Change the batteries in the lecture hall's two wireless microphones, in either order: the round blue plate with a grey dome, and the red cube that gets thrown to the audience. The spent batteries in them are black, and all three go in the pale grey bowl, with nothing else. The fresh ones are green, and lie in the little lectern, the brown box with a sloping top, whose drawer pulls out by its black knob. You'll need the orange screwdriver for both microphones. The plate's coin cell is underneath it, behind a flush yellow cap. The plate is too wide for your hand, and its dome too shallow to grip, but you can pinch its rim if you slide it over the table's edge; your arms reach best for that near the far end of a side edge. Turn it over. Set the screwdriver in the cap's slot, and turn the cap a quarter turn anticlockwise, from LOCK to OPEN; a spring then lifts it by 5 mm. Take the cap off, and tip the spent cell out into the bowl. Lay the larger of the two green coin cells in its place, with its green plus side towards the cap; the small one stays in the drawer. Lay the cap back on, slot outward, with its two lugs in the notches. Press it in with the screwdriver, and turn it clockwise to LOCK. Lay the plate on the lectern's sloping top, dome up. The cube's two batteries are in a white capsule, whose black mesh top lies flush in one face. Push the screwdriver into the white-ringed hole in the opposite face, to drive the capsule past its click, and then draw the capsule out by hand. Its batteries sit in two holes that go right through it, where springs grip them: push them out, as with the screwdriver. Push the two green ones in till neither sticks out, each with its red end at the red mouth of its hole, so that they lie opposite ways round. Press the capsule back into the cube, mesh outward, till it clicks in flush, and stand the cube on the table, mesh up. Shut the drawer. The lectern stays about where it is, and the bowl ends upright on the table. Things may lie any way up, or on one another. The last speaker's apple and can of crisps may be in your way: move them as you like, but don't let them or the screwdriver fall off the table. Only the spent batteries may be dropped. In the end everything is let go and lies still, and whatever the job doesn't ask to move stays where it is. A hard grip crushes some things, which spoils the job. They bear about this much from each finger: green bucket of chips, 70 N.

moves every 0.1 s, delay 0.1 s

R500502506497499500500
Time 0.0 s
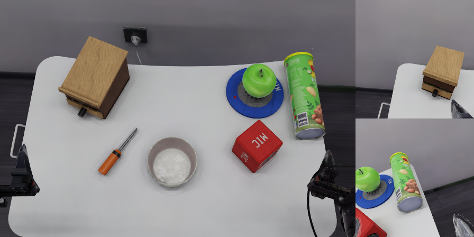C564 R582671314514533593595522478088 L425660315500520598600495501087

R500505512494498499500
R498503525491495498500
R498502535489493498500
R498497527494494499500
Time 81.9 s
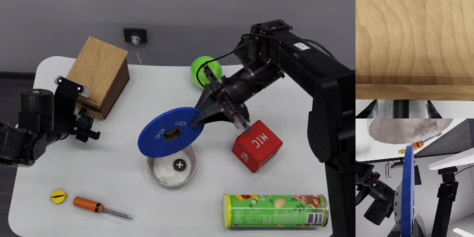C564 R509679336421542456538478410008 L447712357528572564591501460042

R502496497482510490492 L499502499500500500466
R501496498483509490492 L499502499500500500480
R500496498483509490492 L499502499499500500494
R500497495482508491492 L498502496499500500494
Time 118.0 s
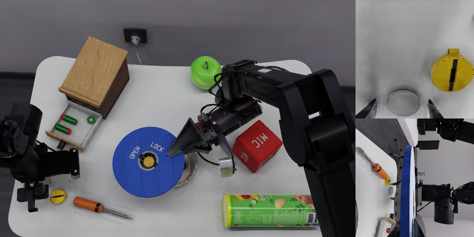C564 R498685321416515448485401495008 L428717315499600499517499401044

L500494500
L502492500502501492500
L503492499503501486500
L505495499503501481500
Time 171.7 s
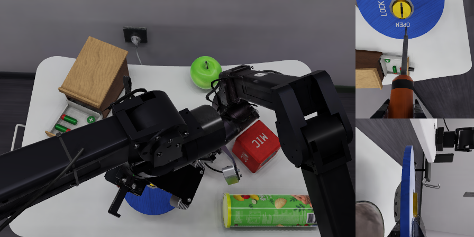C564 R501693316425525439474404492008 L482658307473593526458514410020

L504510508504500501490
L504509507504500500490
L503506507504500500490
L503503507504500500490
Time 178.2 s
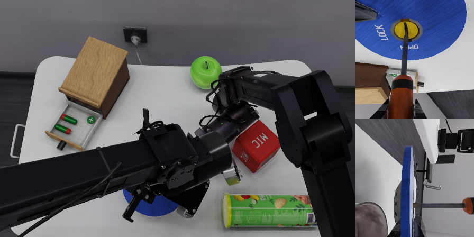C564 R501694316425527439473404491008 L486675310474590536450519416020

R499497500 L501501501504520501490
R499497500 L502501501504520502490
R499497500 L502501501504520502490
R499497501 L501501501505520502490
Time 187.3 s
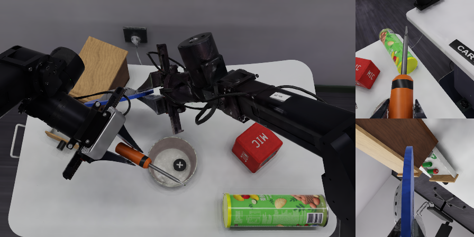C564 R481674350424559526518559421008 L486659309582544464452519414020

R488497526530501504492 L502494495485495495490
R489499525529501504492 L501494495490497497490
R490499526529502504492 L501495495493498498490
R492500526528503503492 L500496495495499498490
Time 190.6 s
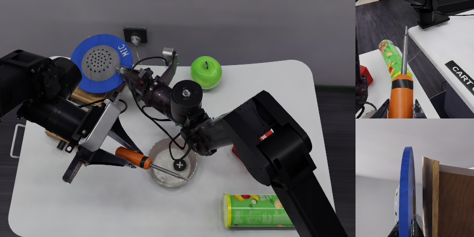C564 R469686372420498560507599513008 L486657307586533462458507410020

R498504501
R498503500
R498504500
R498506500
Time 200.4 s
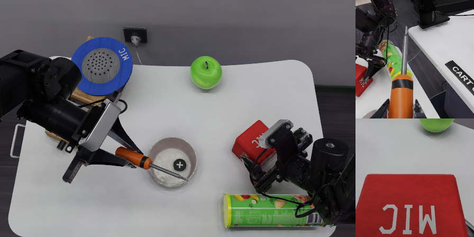C564 R547706335442551563574502567087 L486657307586533462458507410020

R498506504
R498506504
R498503502
R498503502
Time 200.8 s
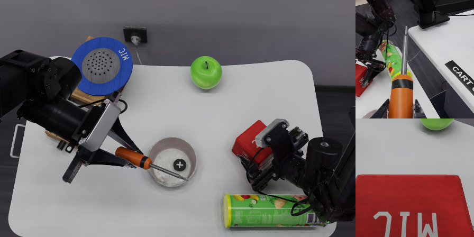C564 R546709336442551563574502567087 L486657307586533462458507410020

R498505503
R499503502
hold
hold
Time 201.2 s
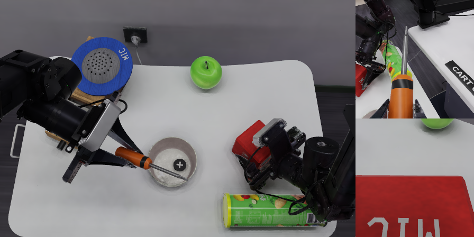C564 R545710337442551563575502567087 L486657307586533462458507410020

hold
R500500500500501500479
R500500500500501500479
R500500500500500500488
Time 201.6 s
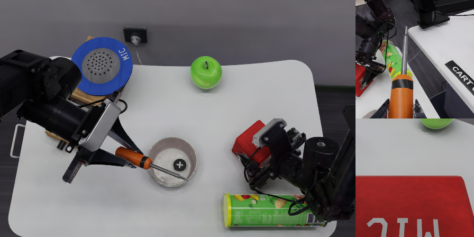C564 R545710337443551564575502566076 L486657307586533462458507410020

R500500499500500501490
R500500499500500501490
R500500499500499501490
hold
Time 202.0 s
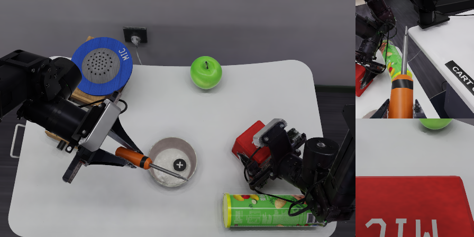C564 R545710337443551564575502566076 L486657307586533462458507410020

hold
hold
hold
R499493500 L503505506
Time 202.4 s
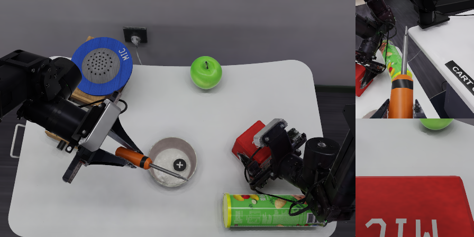C564 R545710337442551564575502566076 L486657307586533462458507410020

R499486501 L506509512
R499476501500499499490 L510515521501500501490
R499470500500497498490 L513519526
R498473498499496498490 L512519524
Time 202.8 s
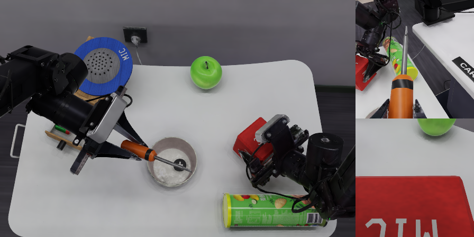C564 R545704337442552563574503567076 L488661313586534462458507409020

R497478492498493497490 L511519524501500502490
R497478487497491496490 L513520526
R496479487497490496490 L512521525
R496480486497489496490 L512522524501501503490
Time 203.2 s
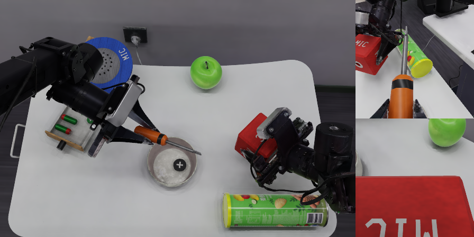C564 R544695334439556556568502573076 L493669323586534463458506409020

R496480484496488496490 L513522526501501503490
R496480485497488496490 L512521524501501503490
R495480485497488496490 L512520522
R495480485497489496490 L512517520
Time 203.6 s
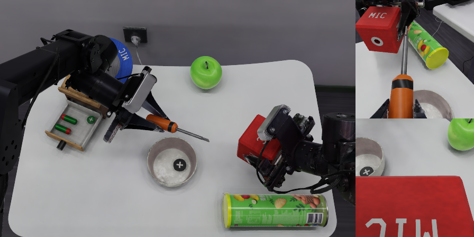C564 R543687328435562544558502582076 L497677334585536463458506410020

R496481487498490497490 L511515517
R497487490499492498490 L508511511500500503490
R497490493499494499490 L510506504
R497490496500495500490 L513502501
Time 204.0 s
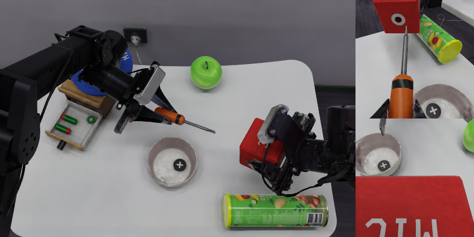C564 R543683324434566535549503587076 L501682339585537462458505409020

R497489497501496500490 L513502500
R497490497501497500490 L510502500
R497491498501497500490 L508502501
R497493500 L507501500
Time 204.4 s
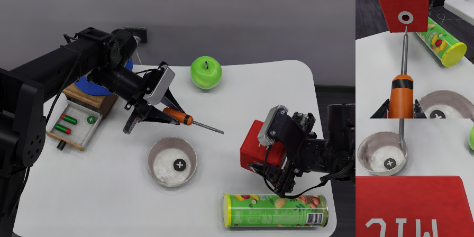C564 R542681322434568532546504589076 L505683339585537462458505410020

R498494502 L508500498
R498495502 L508500497
R498495502 L506499498
R499495502 L503497500
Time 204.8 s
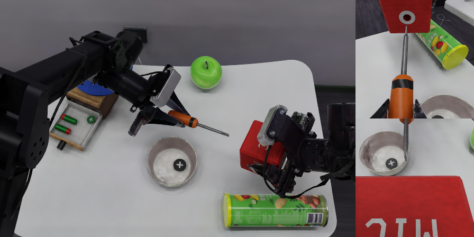C564 R542681322434568531546503589076 L508684338584537462457503410020

R499495502 L501496501
R499497501 L501496501
L501496501
L501497501
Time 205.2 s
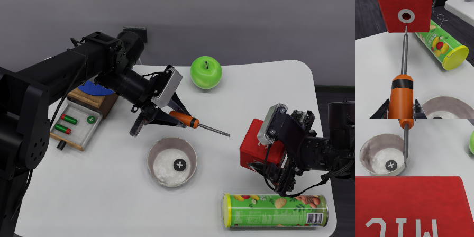C564 R542680323433567532545503589076 L508683338584538462458504409020

L501498500
hold
hold
hold
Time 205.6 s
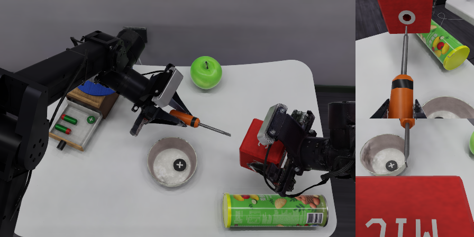C564 R542679322433567532545503589076 L508683338584538462458505410020

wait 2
L501501500
L501502500
L503504500
L505506499
L504505499
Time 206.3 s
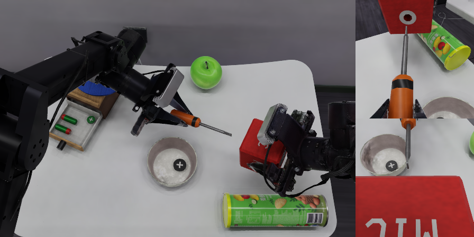C564 R542679322433567532545503589076 L509683338584538463458505410020

L504504498
L505504498
L505503497
L504501498
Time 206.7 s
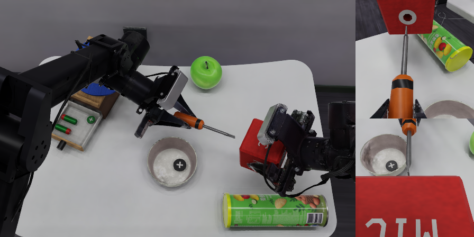C564 R542679322433567532545503589076 L511684338584539462457505410020

hold
hold
hold
hold
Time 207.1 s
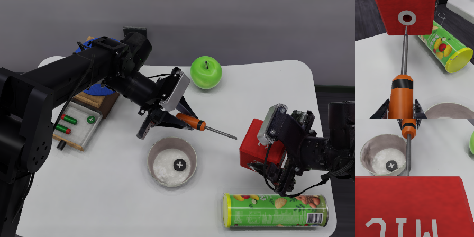C564 R542679323433567532545503589076 L512684337584539462457505410020

L501500500
L502499499
L504499498
L506498497
L506499497
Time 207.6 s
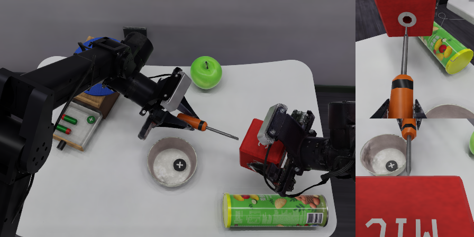C564 R542679323433567532545503589076 L513684337584539462458505410020

L506499497
L506499498
L505498498
L505498498
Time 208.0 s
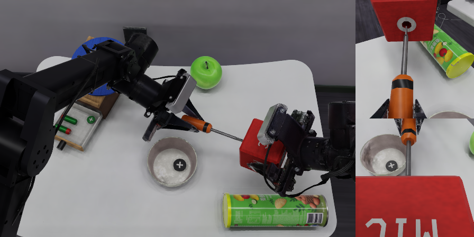C564 R542679323433567532545503589076 L515684336584539462457505410020

L506499497
L506499498
L506499498
L506499498
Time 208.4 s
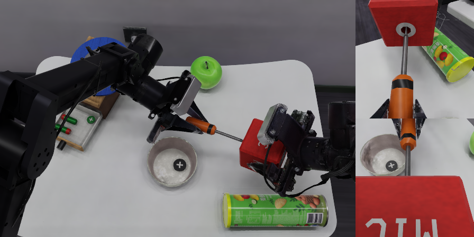C564 R542679323433567532545503589076 L517683335584539462457505410020

L506499498
L506498497
L506498497
L506499498
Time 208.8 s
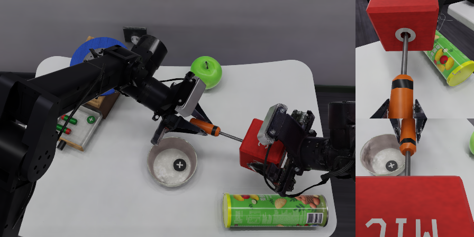C564 R542679323433567532545503589076 L519683333584539462458504410020

L506499498
L507499498
L507498497
L509497496
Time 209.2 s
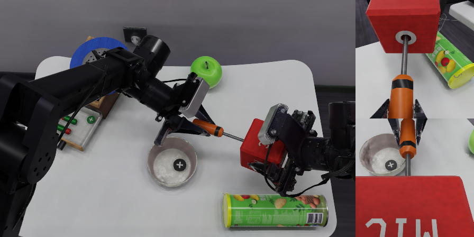C564 R542680323433567532545503589076 L520683333584539463458504409020

R498498500 L510496494
R497498499 L511496494
R496497499 L513495492501502498490
R496497499500498503490 L515494491501503497490
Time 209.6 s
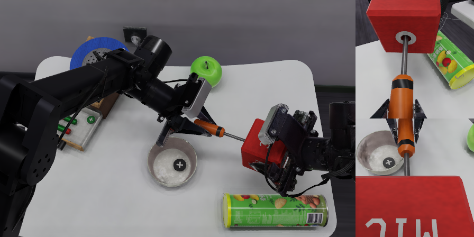C564 R543680323435569533546502589076 L521683333584541464460503409020

R495497499500498503490 L515494491501503497490
R493496499501498503490 L514493490500503497490
R492495499501497504490 L514492490500503497490
R492495499501497504490 L514492490500504496490
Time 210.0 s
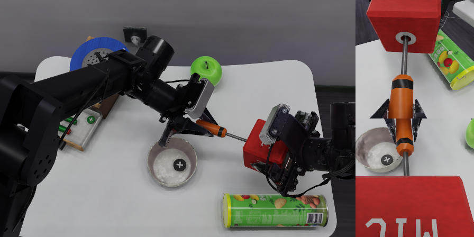C564 R544681323436570533548502588076 L522683333584542465460503408020

R491495499501497504490 L514492490501504496490
R491495499501497504490 L513492490501504495490
R491494499501496504490 L513492490500504495490
R491494499501496505490 L513492490500504495490
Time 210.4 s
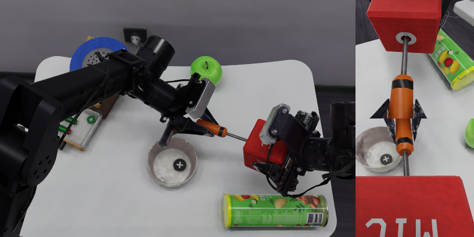C564 R544681323437570533548502588076 L522683333584542465460503408020

R490494499501496505490 L513492490500504495490
R490494499501496505490 L513492490500504495490
R490494499501496505490 L513492490500504495490
R490494499501496505490 L515491488500504495490
R490494499501496505490 L517491487500504495490
R490494499502496505490 L519490486500504495490
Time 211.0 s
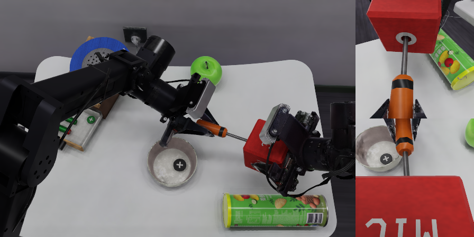C564 R544681323436570532547503588076 L523683332584542465460503408020

R492495499501497504490 L517491488500503495490
R493495500502497504490 L515491490500503495490
R493495499502497504490 L514491490500504495490
R492494499501497504490 L514491490500504495490
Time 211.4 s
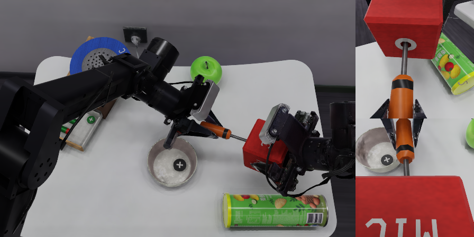C564 R544681323436570533547502588076 L524683332584542465461502408020

R492495499501497504490 L514491489500504495490
R492495499501497504490 L514491489500504495490
R492495499501497504490 L514491490501505495490
R492495498501497504490 L514491490501505494490
R492495498501497504490 L513491489501505494490
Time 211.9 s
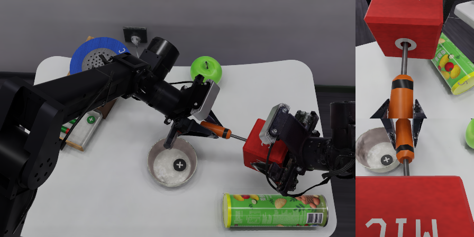C564 R544681323436570533547502588076 L524683332584542465461502408020

R492495498501497504490 L514491489500505494490
R492495498501497504490 L514491489500504494490
R492495498501497504490 L510492491500504494490
R491495498501497504490 L507493492501505495490
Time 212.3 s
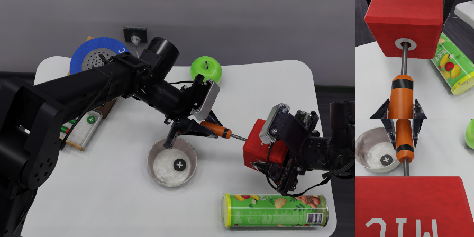C564 R544681323436570533548502588076 L524683332584542466461503408020

R491495498501497504490 L499494496501505496490
R492495499501497504490 L492497500500504496490
R495497499501498503490 L488500503500503496490
L486503506500502498490
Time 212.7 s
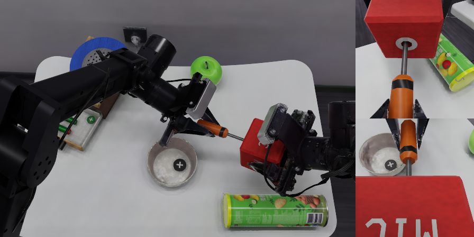C564 R542679323432567532544503590076 L522682332584541463458504409020

R503502500 L489505506
R505504500499502498490 L489507505
R505504500499502498490 L489507506
R504503500 L490507506
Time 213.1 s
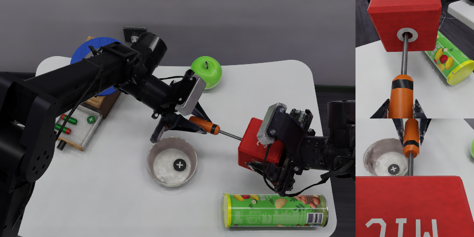C564 R541679322431565531543503590076 L518682334584540463457505410020

R503503500 L491506505
R502502500 L493505503
R502501500 L493504503
L493505504
